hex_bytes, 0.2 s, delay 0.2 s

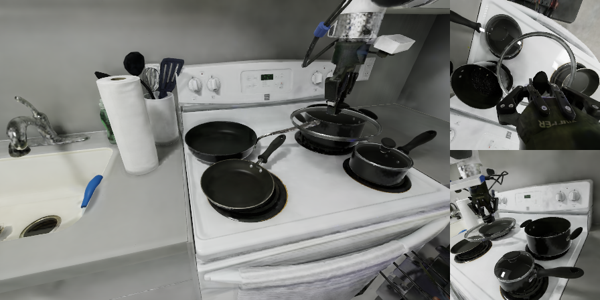R 304 193 523, 2 100 -2, -77 0 -64, 35. Camera 400, 0 53 85, 100 0 0

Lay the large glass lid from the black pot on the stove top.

81C84FA358077F57EBFFF
